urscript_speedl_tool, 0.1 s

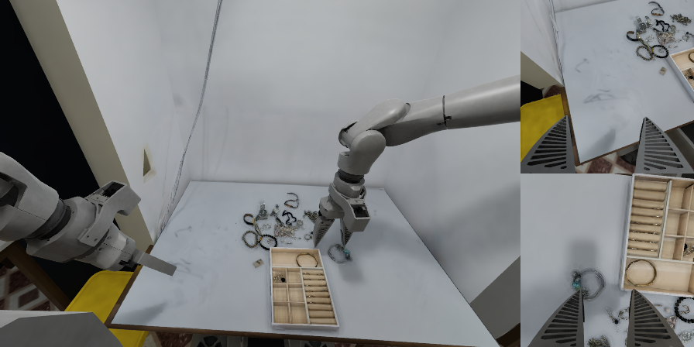R 222 516 432, -1 100 2, -100 -1 -8, 80. L -248 432 301, 15 91 38, 93 0 -36, 119. Base. Camera 577, 1 53 85, 100 -2 0

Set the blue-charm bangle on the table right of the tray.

speedl(in_tool([-0.018, -0.083, 0.000, 0.05, 0.05, 0.06]), a=5) # right
rq_move(81) # right
speedl(in_tool([0.000, 0.000, 0.000, 0.00, 0.00, 0.00]), a=5) # left
rq_move(3) # left
set_base([0.000, 0.000, 0.00])
